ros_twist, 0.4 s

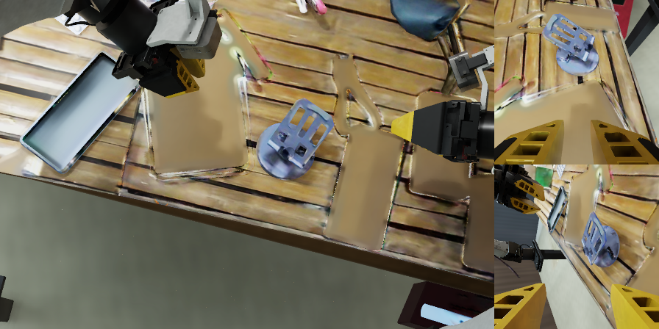R 297 -245 132, 5 88 -47, 29 -46 -84, 48. L 314 25 108, -19 -76 -62, -98 11 16, 19. Camera 0 3 846, 28 -8 -96, 17 -98 13

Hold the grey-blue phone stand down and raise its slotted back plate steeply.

right_twist: {linear: {x: 0.010, y: 0.028, z: -0.065}, angular: {x: 0.25, y: 0.01, z: 0.13}}
right_gripper: {position: 0.036}
left_twist: {linear: {x: 0.010, y: -0.085, z: -0.071}, angular: {x: -0.11, y: -0.04, z: -0.43}}
left_gripper: {position: 0.012}
